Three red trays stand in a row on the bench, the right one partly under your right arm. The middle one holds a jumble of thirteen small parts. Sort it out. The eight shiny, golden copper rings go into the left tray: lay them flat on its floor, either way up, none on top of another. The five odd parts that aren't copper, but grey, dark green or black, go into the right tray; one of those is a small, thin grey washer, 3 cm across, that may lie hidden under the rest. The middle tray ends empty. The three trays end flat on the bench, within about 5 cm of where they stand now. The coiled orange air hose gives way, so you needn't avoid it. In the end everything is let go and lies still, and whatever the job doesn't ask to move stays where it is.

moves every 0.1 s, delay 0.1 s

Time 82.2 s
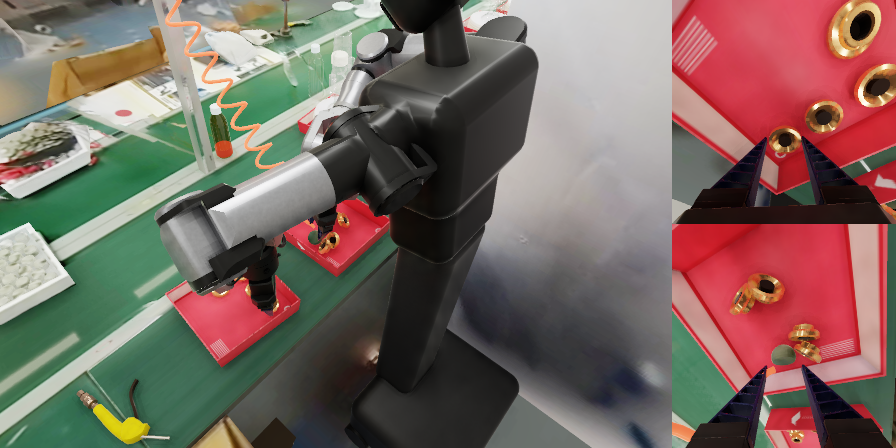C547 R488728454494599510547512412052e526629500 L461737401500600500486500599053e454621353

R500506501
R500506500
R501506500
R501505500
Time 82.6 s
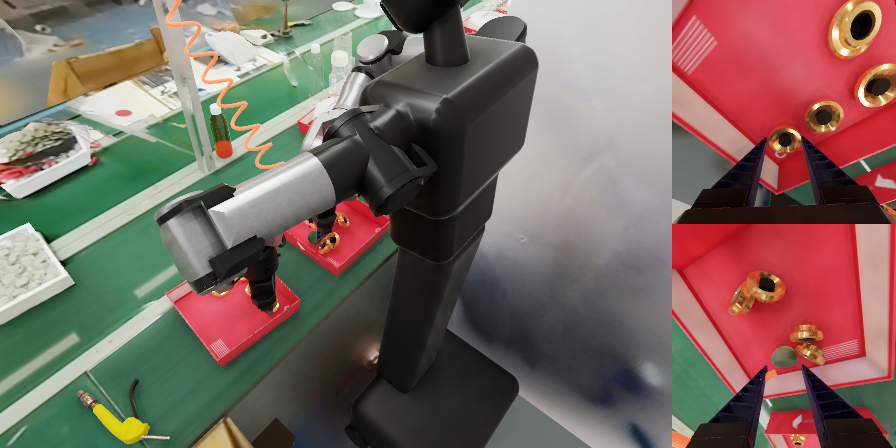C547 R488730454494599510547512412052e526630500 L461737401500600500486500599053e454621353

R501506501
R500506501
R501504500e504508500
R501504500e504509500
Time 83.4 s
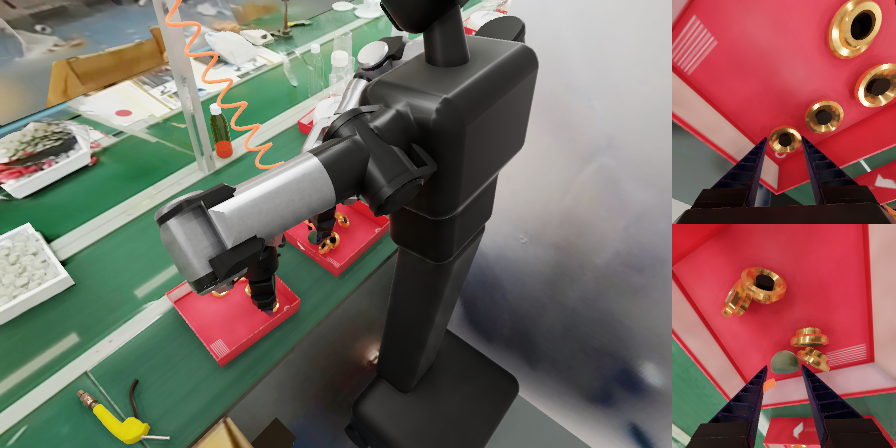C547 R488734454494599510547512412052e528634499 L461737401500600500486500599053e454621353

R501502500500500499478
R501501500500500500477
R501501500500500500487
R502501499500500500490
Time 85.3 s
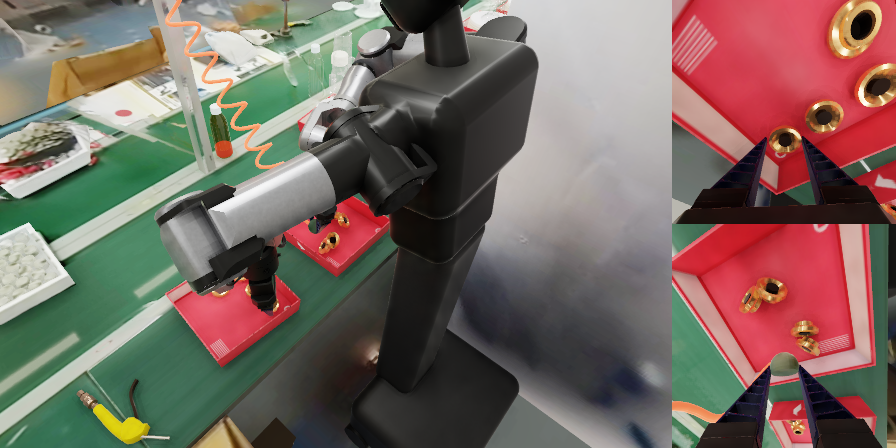C547 R488723454495599511547512412040e527628503 L461737401500600500486500599053e454621353

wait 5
R508493506
R516486512500499499490
R534482524500497492490 L501487502
R549481533500497486490 L502475504
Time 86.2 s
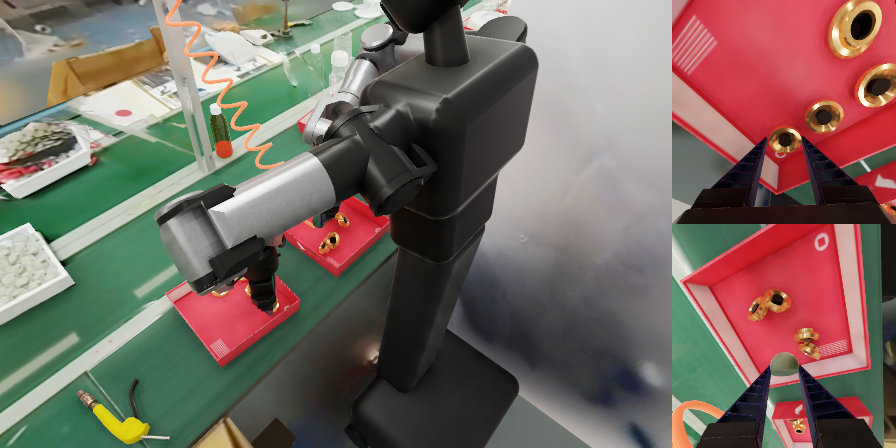C547 R498717462503599511549508413040e531624510 L462734401501600499486501599053e453619354

R555483540500496482490 L508463523499500498500
R557486539500495480490 L517456539497500494500
R556490540501496480490 L523466557496500489505
R558494540501496479490 L527480562494499486505
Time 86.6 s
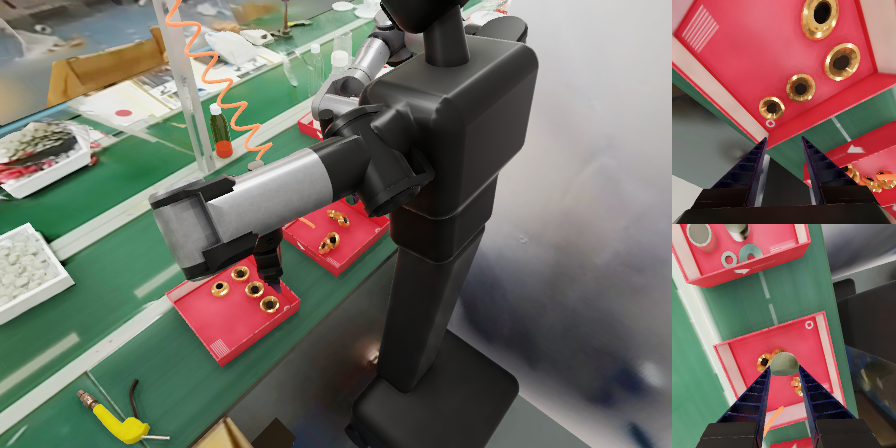C547 R519712476527596512555495417040e538620520 L470721414512599493485508598054e450621363

R560500542500496478490 L528494564494499485500
R560504542500496478490 L527502562493498485500
R557513541501497480490 L529513557493498486500
R556520539501497481490 L531521554494498488500
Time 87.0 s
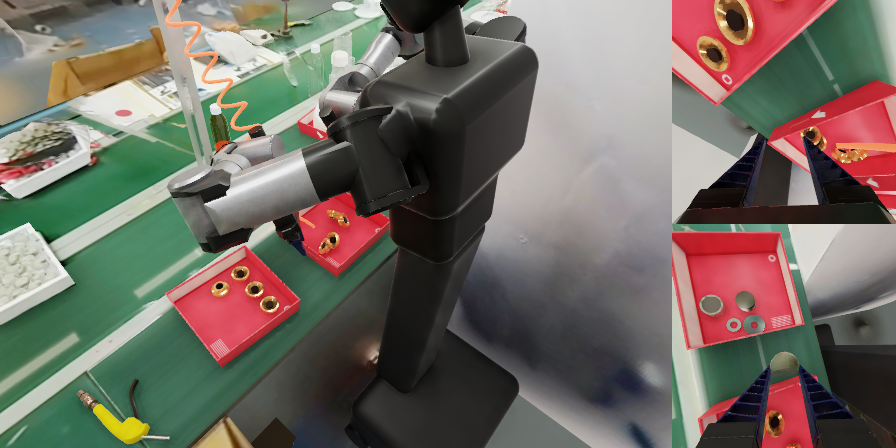C547 R546715496556581516557476421040e547623526 L486723442537591484487522597057e449637389

R548534532501499486490 L523523532495498494500
R538546526501500492490 L514522515
R523539514501500496490 L505513504
R511528505 L502503500
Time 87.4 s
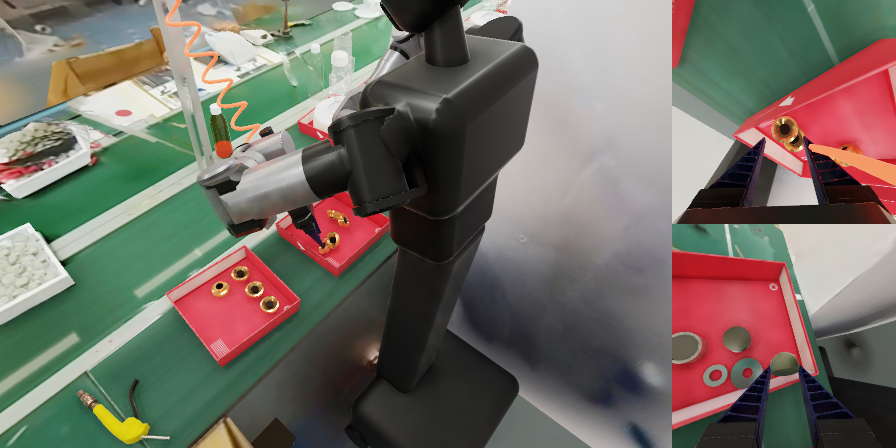C547 R558729504564575517555471421040e552630527 L492729449540590481487526596057e453644400

R503515500e508519496 L498500499
R503506501e510514499
R501502498499501499514
R500501500500501500510
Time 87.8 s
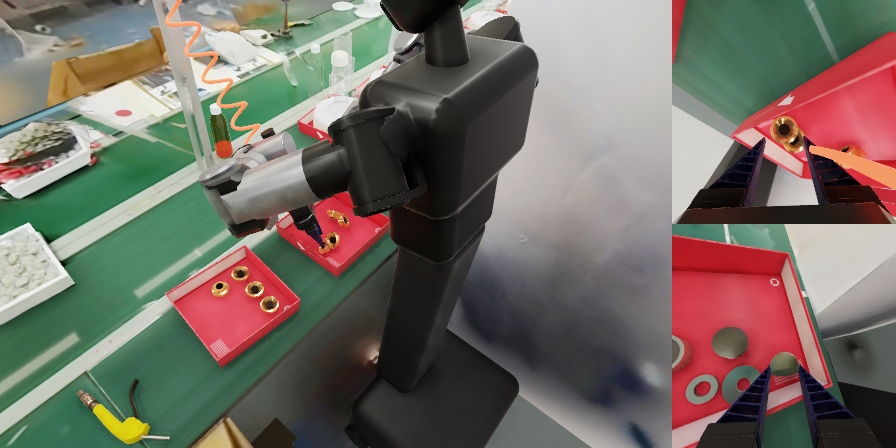C547 R559733505565574517555471422043e554636526 L492729448540590481487526596057e453644401

R501501499500501500505
hold
hold
hold
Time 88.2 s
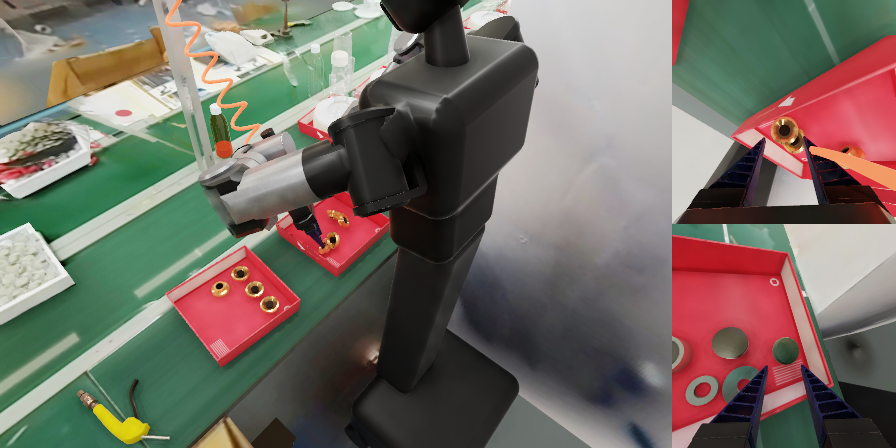C547 R559733505565574517554471421050e554636526 L492729448540590481486526596057e453644401

hold
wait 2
L501502500
L502505499
L503507499
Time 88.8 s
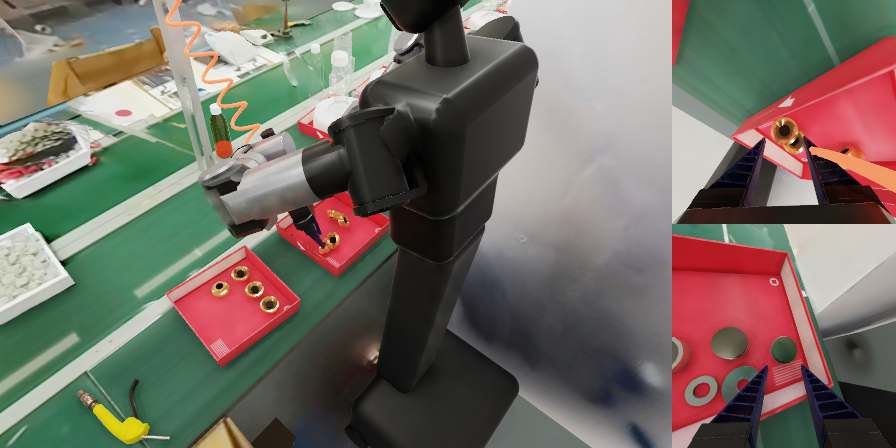C547 R559733504565574517554471421050e554636526 L492730448540590482486526596057e453644401

L504507499
L504505499
L504505499
L504506499
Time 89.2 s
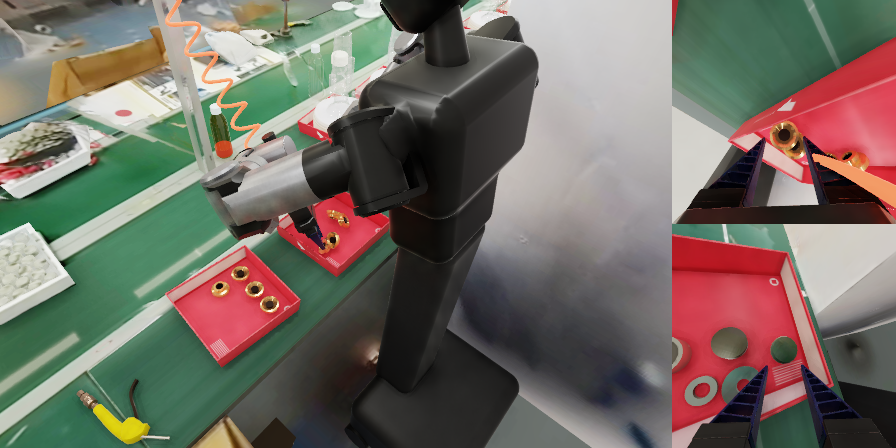C547 R559733504565574517554471421050e554636526 L493732448540590482486526596057e454646400

L504507499
L504507499
L504505499
L502502499500500499475
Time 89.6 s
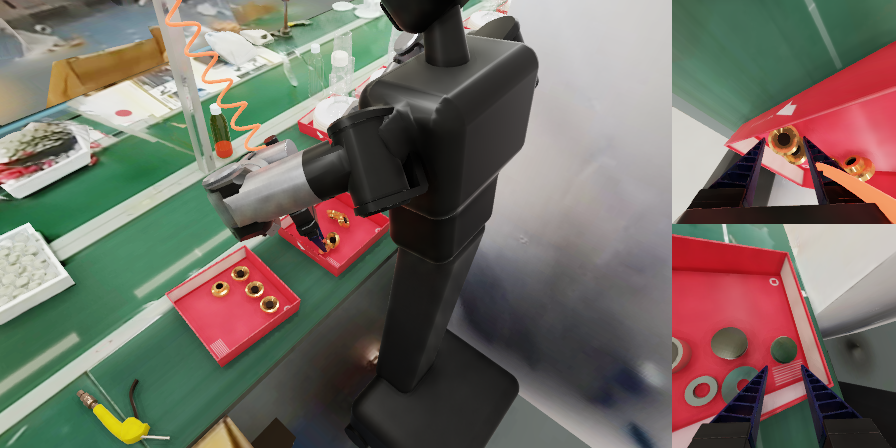C547 R559733504565574517554471421050e554636526 L494734447540590482486526596052e455647400

L501501500500500499475
L501501500500500499486
L501501501500500500489
L501501501500500500489
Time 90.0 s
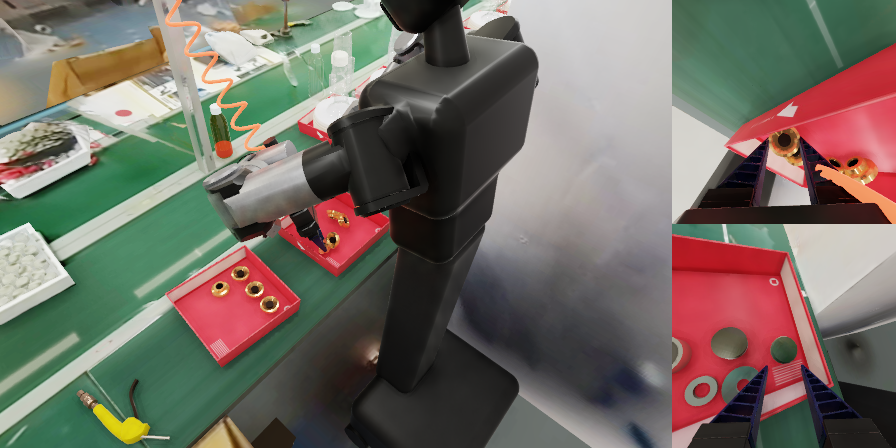C547 R559733504565574517554471421050e554636526 L494734447541590481486526596045e455647400

L501501500500501500489
L500500500500500500490
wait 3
L500488500
L500476500
L499470501
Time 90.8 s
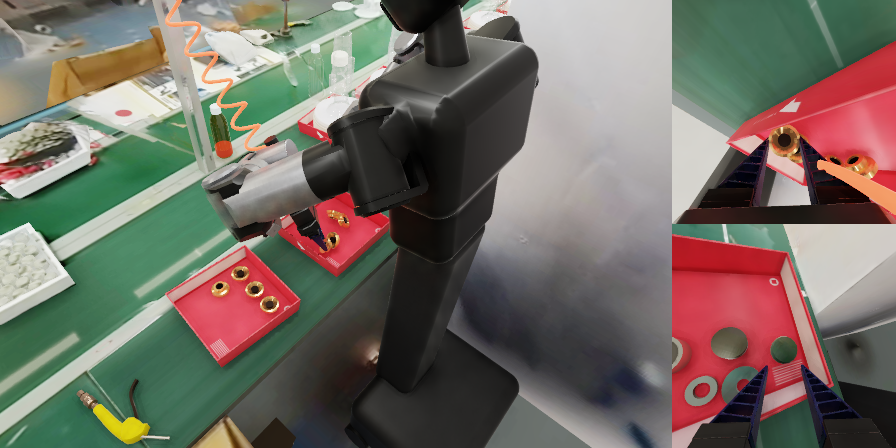C547 R559733504565574517554471421050e554636526 L494730447541589481486526595045e454645400

L499470501
L499482500
L499494500
hold
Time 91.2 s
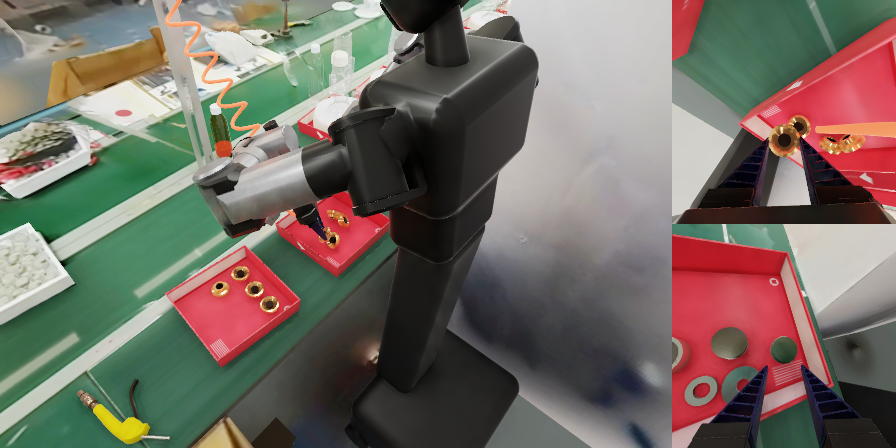C547 R559733504565574517554471421050e554636526 L494723447540590482486526596045e451641398

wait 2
L492493496
L484486494500501501490
R495494507 L466487482502503510490
R490489514 L454491469504506517490
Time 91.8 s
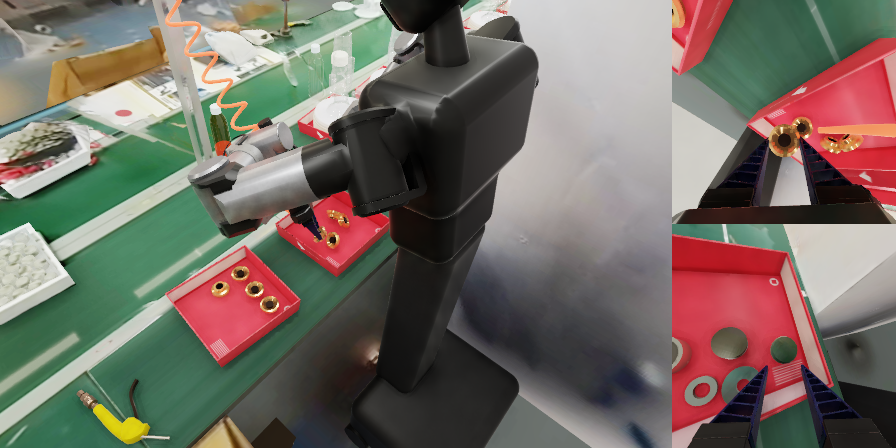C547 R558732506565574516554470421050e554634527 L483719441531593482486523596045e449636391

R478479529499501500500 L450497460505508522490
R470471539498503500500 L453503458505509525490
R464466547499504501500 L456507455505510526490
R465465547498504501500 L458509455505510525490
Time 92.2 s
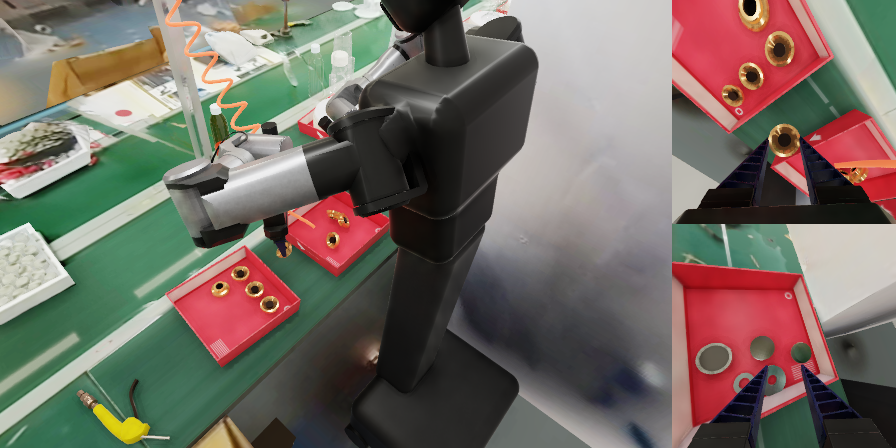C547 R549722519566574512552466422050e552628528 L463720427496599488491512599045e447628377

R466466546498504501500 L459513454504510524490
R467467545499504500500e478481491 L460516455504509524490
R474476532500503500540e478485489 L466522456503507519490
R483483524502502500540 L470527459501506515490
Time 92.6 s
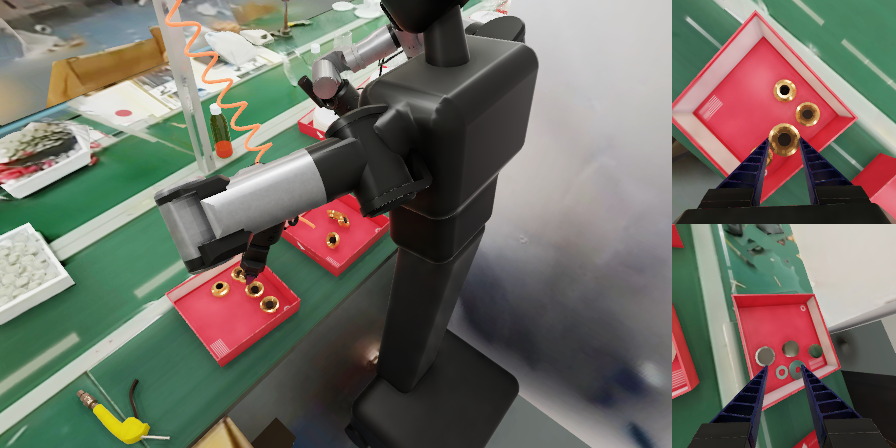C547 R536709536566575507549464421063e547622527 L444726410460592498502503600045e450624363

R493492511501501500537 L480525472500503508490
R497497504501501501518 L491521483
R499499500500500500507 L495511495
L499506498
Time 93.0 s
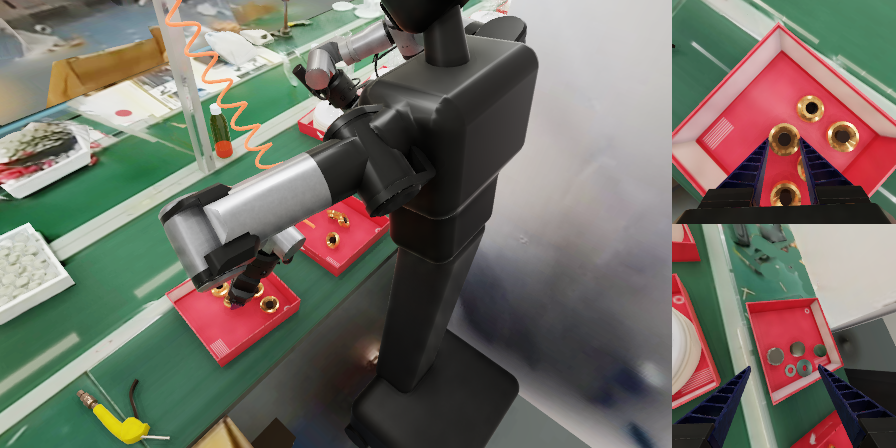C547 R535707538566574507548464420099e544620525 L438734402453588499504503600045e452625358

L501503501500500500514
L501502501500500500510
L501501500500500500506
hold
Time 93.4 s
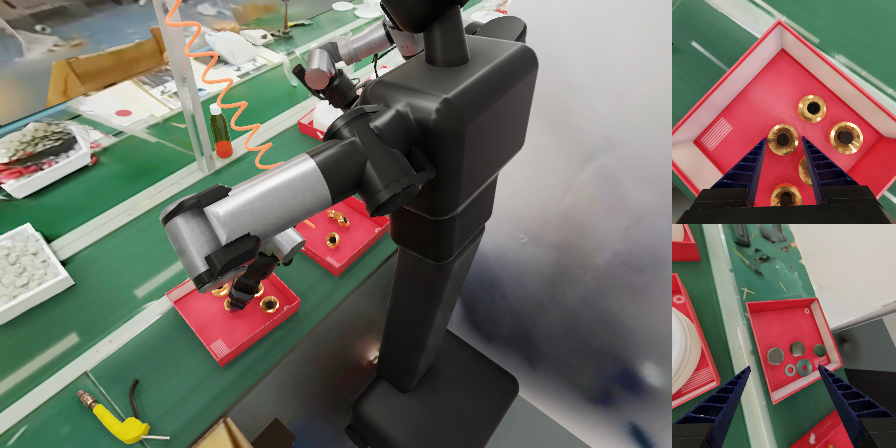C547 R535707538566574507548464420100e544620525 L438734402453588499504503600054e452626358

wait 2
L507492502
L514483505
L531475520503497493500
L544472532506493488500
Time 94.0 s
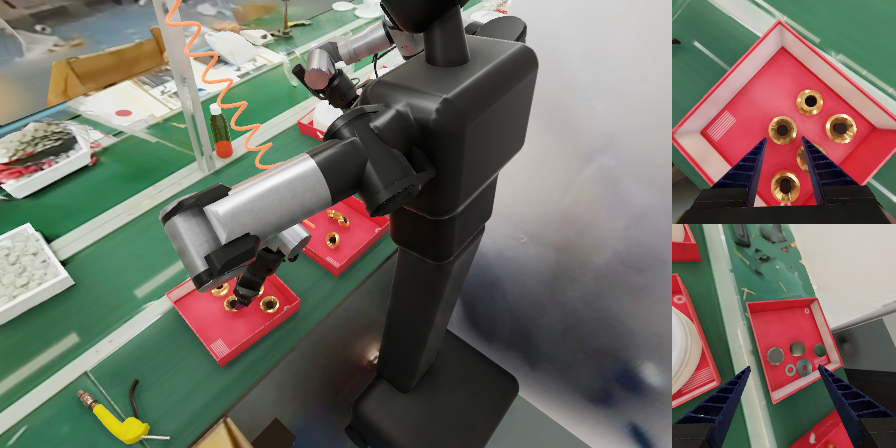C547 R535707538566574507548464420100e544620525 L446729404458591498501503600054e452625359

L547476543509491483500
L551483547511489478500
L548488551512487476500
L550493551512486475500
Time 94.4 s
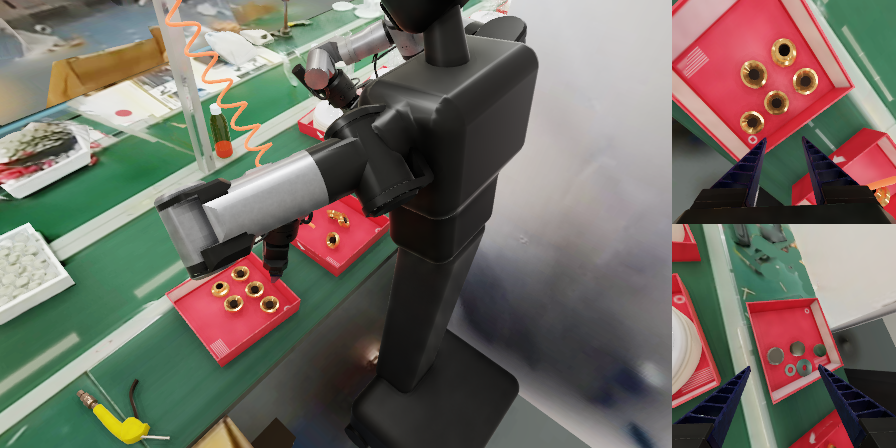C547 R535707538566574507548464420100e544620525 L471722424492599507480491597054e450625363

L546498551512485476500
L547502550512486475500
L545509547510488478500
L543515546508489481500
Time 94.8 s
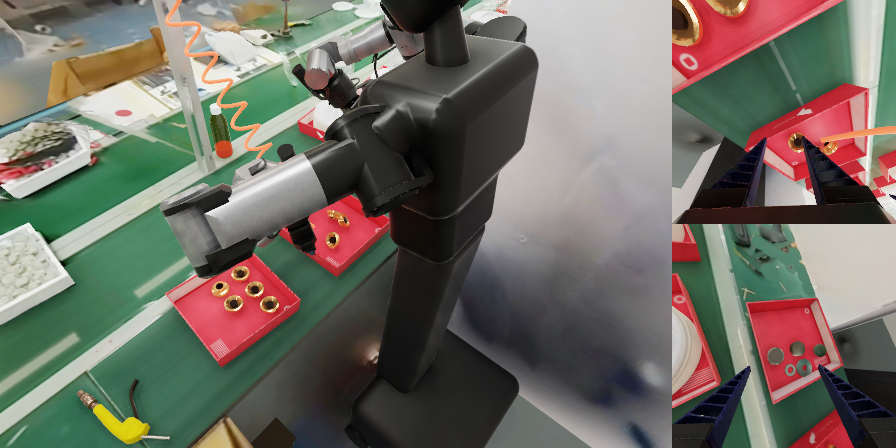C547 R535707538566574507548464420100e544620525 L491724444523594524458487590054e451634369

L531517532504494489500
L517518519501498497500
L507511508
L502503501
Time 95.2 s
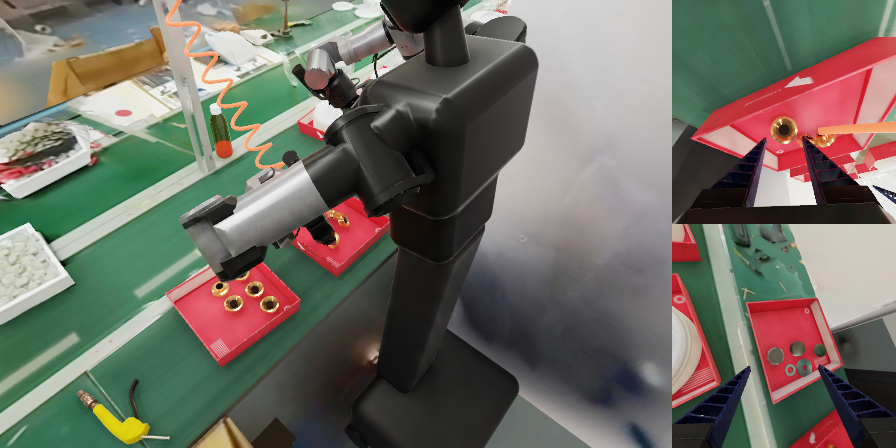C547 R535707538566574507548464420100e544620525 L498729452528592527454488588054e453642373

hold
hold
L500503501
L501505501
L502506502
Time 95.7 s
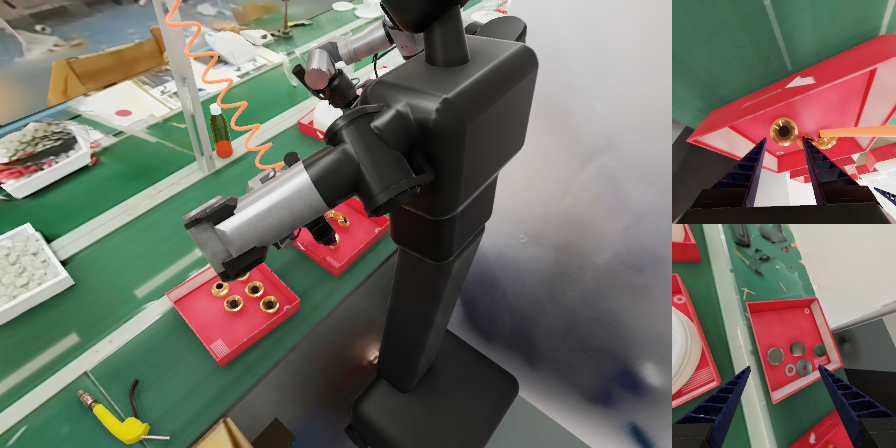C547 R535707538566574507548464420100e544620525 L498730452528592527454488588054e453643374

L502504502
L502504502
L502505502
L503506503
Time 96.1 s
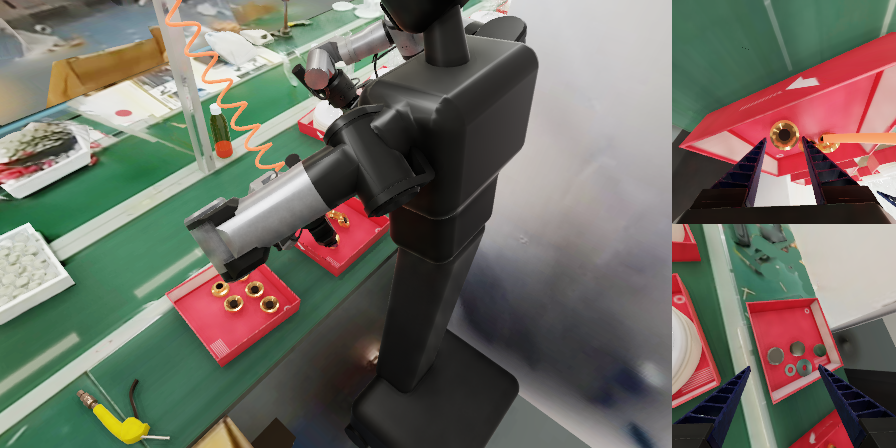C547 R535707538566574507548464420100e544620525 L499732452528592527454488588054e454644375

L502504502
L502505502
L502506502
L503506503
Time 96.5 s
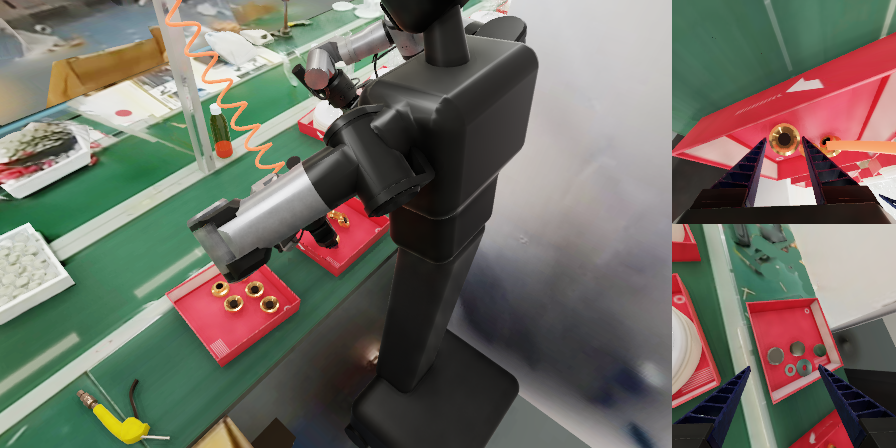C547 R535707538566574507548464420100e544620525 L499734453528592527454488588054e455646376

L502504502
L501502502501500500479
L501501501501500500479
L501500501500500500488
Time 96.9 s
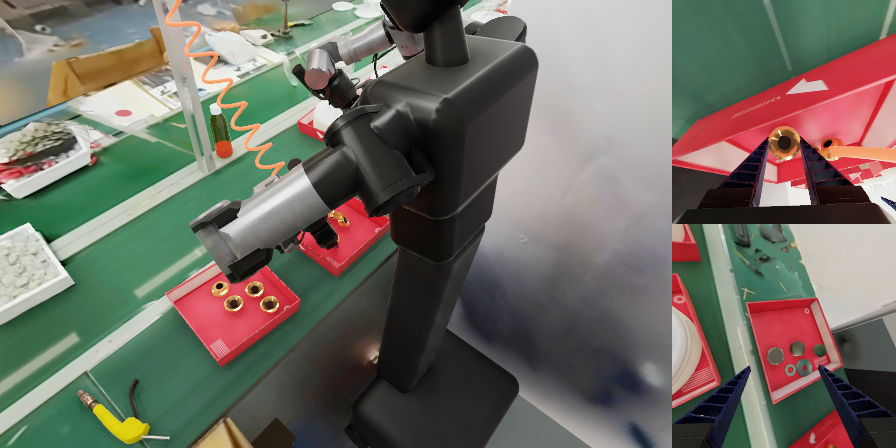C547 R535707538566574507548464420100e544620525 L499735453528592527453488588045e455646376

L501500501500500500489
L501500501500500500489
L500500500
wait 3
L500491500
L500482500
L499476503
L499476503
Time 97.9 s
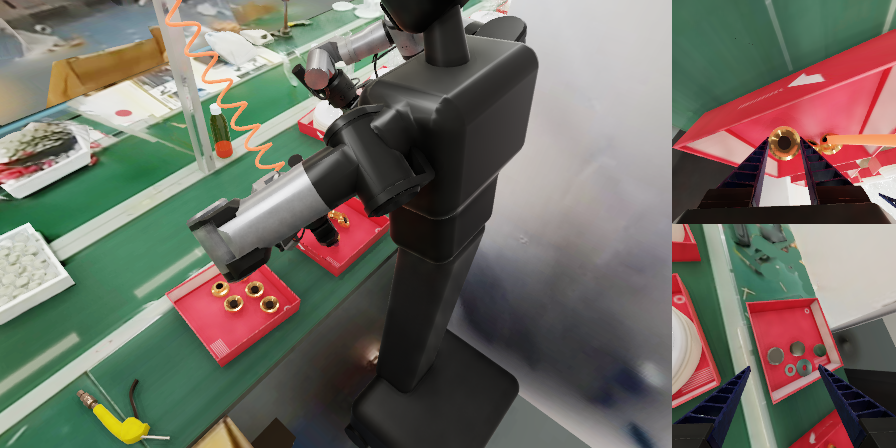C547 R535707538566574507548464420100e544620525 L500730453528592527453489588045e454645375

L499485502
L500494502
hold
L499499501
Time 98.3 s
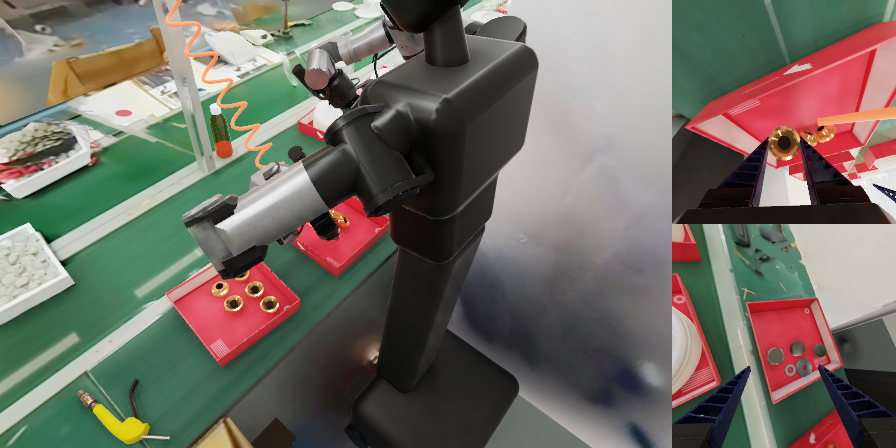C547 R535707538566574507548464420100e544620525 L500727453528592527453489588045e453642374

L499499501
L499499501
L500499501
L500499501
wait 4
L494495494
L489491487500501501490
L477490471498507507490
L469490459497514511490
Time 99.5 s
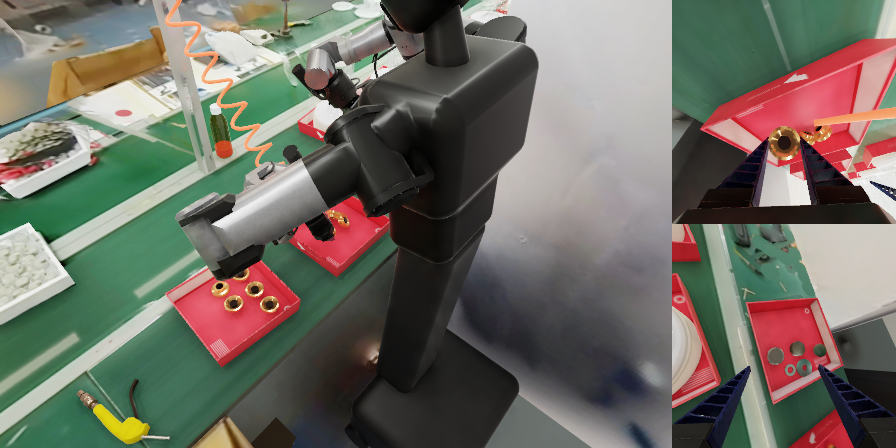C547 R535707538566574507548464420100e544620525 L494723447525593526458487590045e451636370

L462493452496518515490
L462495450496520516490
L463498449495521517490
L462500449495522518490
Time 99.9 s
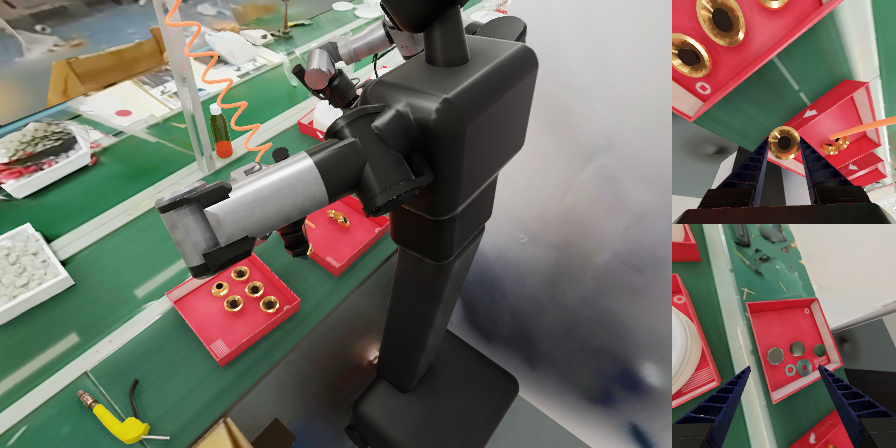C547 R535707538566574507548464420100e544620525 L477721427507598516490485598045e450622361

L464503448495522518490
L464505447494522518490
L466509448494521517490
L466513449495519516490
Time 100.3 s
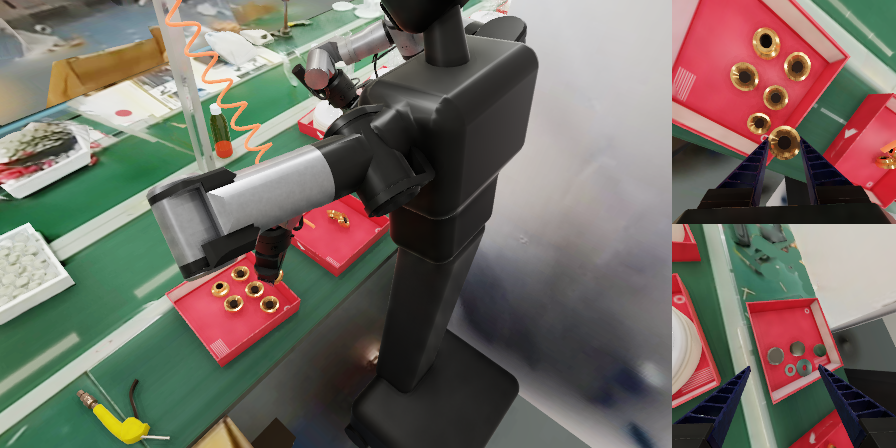C547 R535707538566574507548464420100e544620525 L460722407483598512527493596045e453612352

L472522453496514511490
L474529457496510508490
L484527472497505504490
L495523484
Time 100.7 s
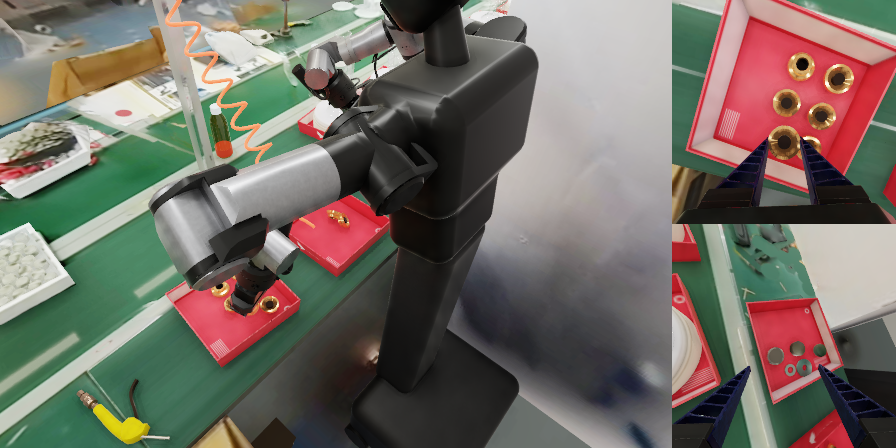C547 R535707538566574507548464420100e544620525 L449732392472595511542502591045e456610348

L500513496
L500506496
L501503498499500500514
L501503498500500500510
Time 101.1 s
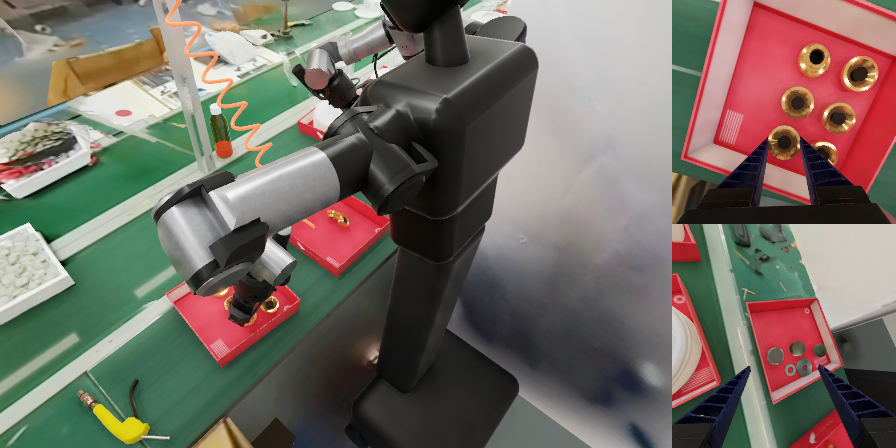C547 R535707538566574507548464420100e544620525 L449735392472595511543502590051e456613348

L501502498500500500506
L502502497
L501502498
L501502498
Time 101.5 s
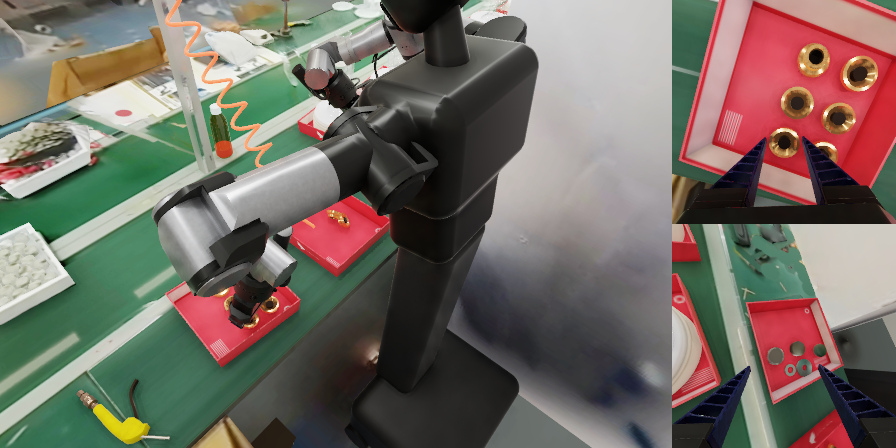C547 R535707538566574507548464420100e544620525 L449735391472595511542502591054e456613347

L501501498
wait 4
L505490501
L509480503
L522472519500498499500
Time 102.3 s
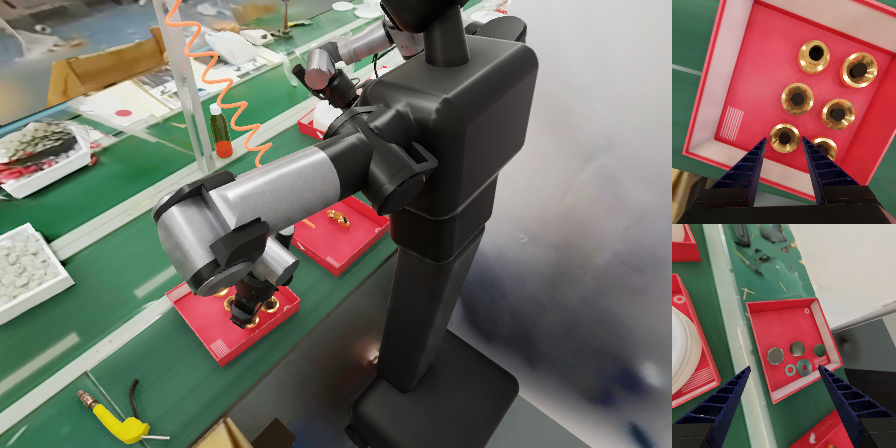C547 R535707538566574507548464420100e544620525 L452730391472596510541503591054e456613349

L532469536500496498500
L540476552501495495500
L540484556501494494500
L538490559501494494500
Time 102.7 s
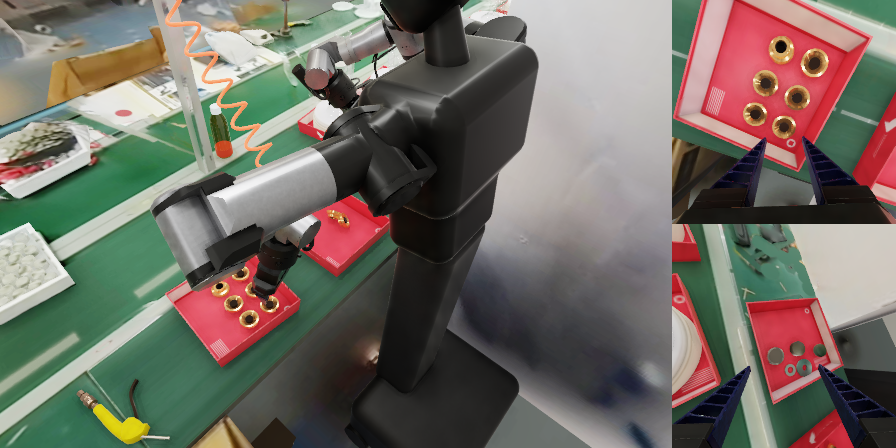C547 R535707538566574507548464420100e544620525 L468722410479598506532502595054e453623359

L537494559501493494500
L535497560501492494500
L533500558500492494500
L532502558500492494500
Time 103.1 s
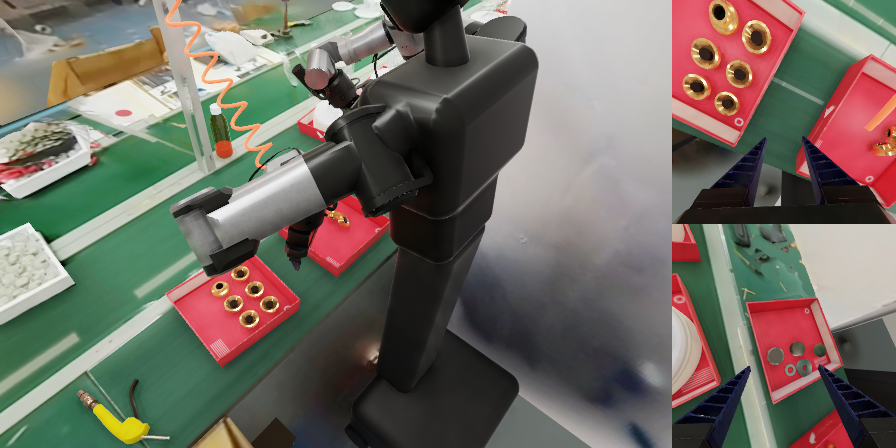C547 R535707538566574507548464420100e544620525 L483722430487599503522500597054e452639378

L532503558500491494500
L532505558499491495500
L532506558499492495500e518511561
L531507556500492495500e519504557
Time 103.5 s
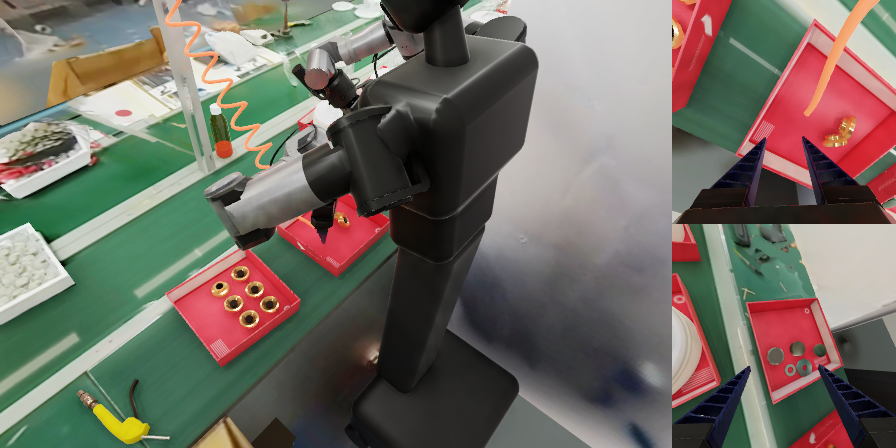C547 R535707538566574507548464420100e544620525 L499724457497600500509500600054e459650405

L529508555500493496500
L521507540499496497500
L513505527
L504502513
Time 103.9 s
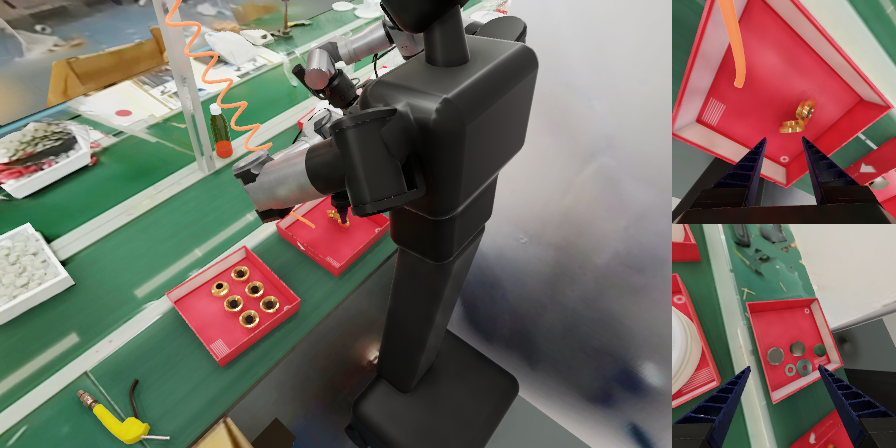C547 R535707538566574507548464420100e544620525 L507727470500600499504501600054e465651418

L502500506
L499500502
hold
hold
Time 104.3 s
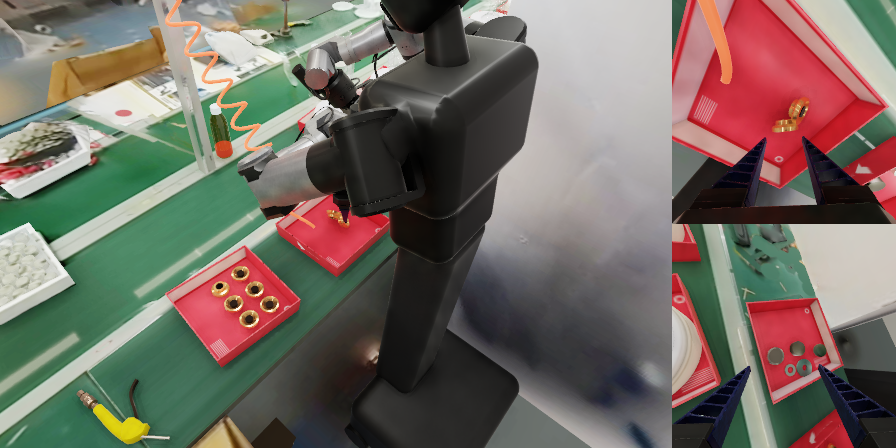C547 R535707538566574507548464420100e544620525 L508727472500600499504501600054e467652420

hold
L500502501
L500505501
L500507500
L501507500
L500508499
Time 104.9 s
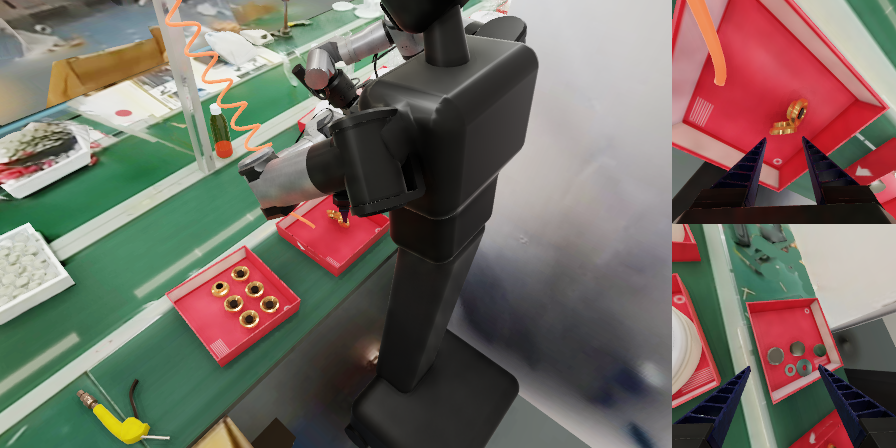C547 R535707538566574507548464420100e544620525 L508729472500600500504500600054e467652420

L500508499
L500508499e499498501
L501507499e499498501
L499504500
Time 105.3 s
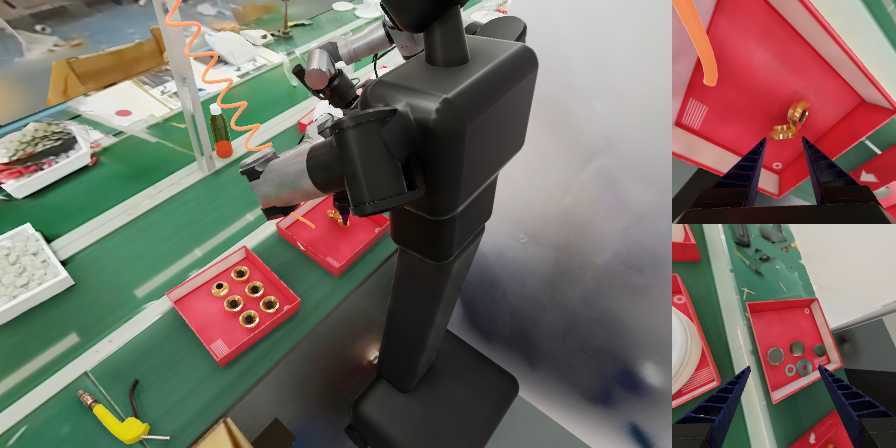C547 R535707538566574507548464420100e544620525 L508732472500600500504500600054e468652420

L499505500
L500506500
L500507499
L500508499
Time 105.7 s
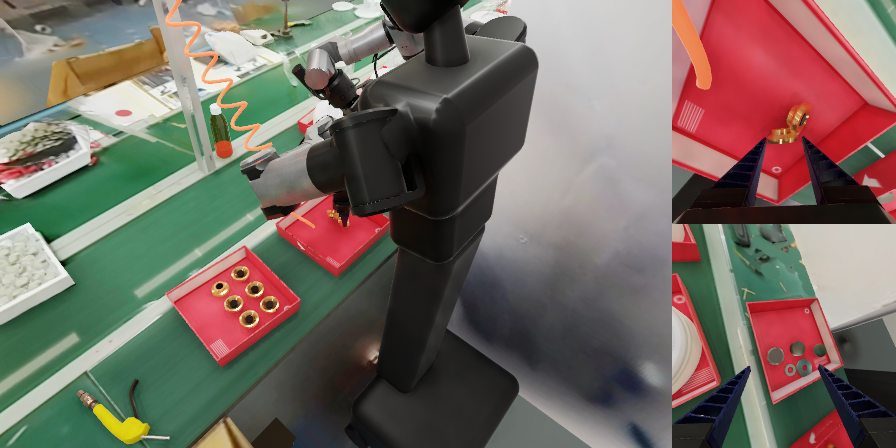C547 R535707538566574507548464420100e544620525 L507734472500600500504500600054e468653420

L501505499
L501502499500499500478
L500501499500499500478
L501501499500500500488
